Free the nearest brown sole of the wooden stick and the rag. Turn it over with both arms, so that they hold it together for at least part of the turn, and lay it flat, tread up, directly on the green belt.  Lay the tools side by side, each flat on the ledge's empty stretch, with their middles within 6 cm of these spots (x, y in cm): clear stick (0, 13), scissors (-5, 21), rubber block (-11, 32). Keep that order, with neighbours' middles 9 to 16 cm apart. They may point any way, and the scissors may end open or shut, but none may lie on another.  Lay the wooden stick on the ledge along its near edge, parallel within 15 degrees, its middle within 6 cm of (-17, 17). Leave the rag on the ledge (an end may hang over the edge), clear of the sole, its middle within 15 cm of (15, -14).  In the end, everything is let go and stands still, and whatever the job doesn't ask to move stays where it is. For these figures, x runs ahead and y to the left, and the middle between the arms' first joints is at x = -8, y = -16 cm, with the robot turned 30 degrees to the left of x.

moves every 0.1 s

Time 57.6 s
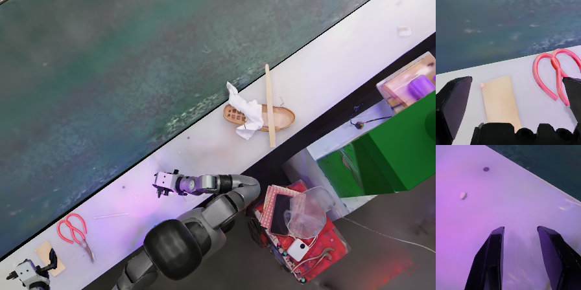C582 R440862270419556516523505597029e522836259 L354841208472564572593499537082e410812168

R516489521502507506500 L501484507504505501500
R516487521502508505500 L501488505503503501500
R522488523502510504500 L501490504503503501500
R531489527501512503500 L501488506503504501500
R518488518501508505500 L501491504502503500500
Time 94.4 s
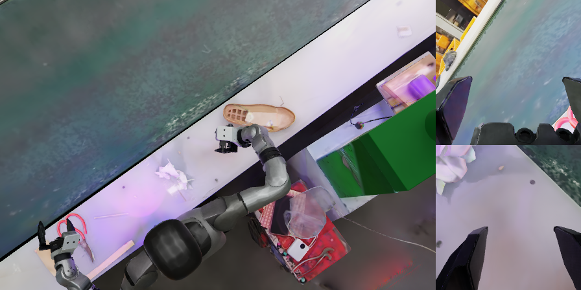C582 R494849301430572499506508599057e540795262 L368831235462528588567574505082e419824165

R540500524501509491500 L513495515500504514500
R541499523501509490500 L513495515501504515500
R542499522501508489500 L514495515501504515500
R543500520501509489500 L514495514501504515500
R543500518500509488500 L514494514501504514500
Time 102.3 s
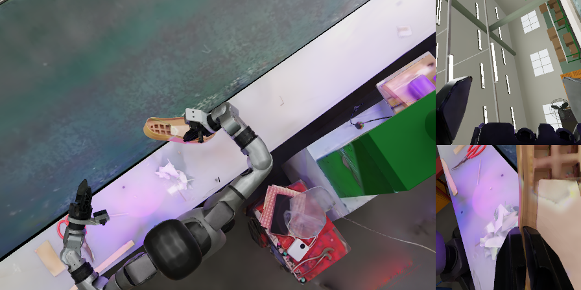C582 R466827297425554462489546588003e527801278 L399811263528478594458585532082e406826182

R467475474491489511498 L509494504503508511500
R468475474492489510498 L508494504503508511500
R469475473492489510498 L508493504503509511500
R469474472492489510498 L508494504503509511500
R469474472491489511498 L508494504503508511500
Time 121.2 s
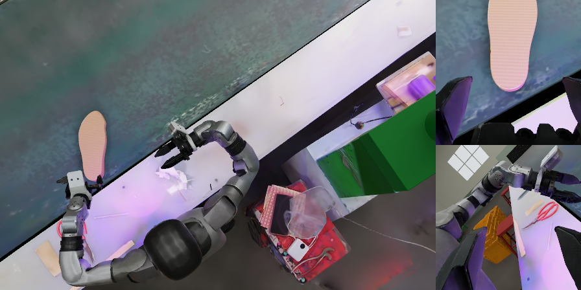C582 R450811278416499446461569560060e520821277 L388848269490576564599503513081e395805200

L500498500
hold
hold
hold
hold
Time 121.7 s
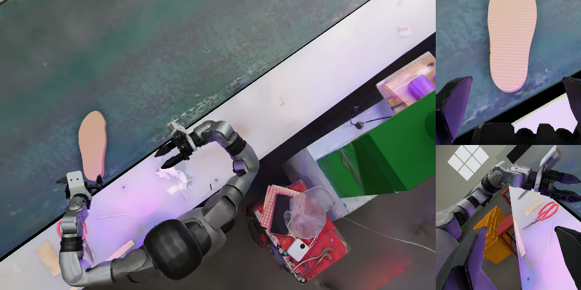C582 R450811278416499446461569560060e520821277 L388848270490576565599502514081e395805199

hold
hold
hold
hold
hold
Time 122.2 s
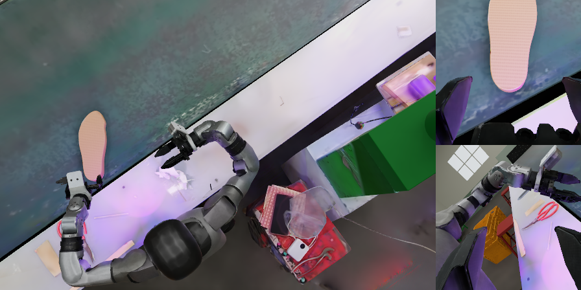C582 R450811278416499446461569560060e520821277 L388848269490576565599502514081e395805199

hold
hold
hold
hold
hold
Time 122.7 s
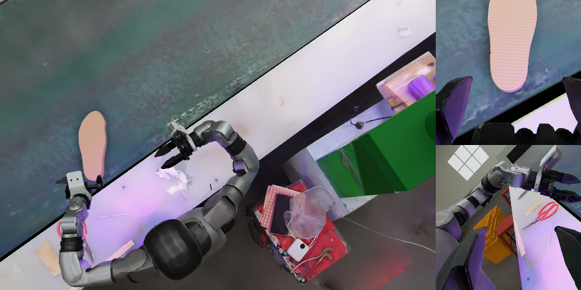C582 R450811278416499446461569560060e520821277 L388848269490576565599502514081e395805199

done
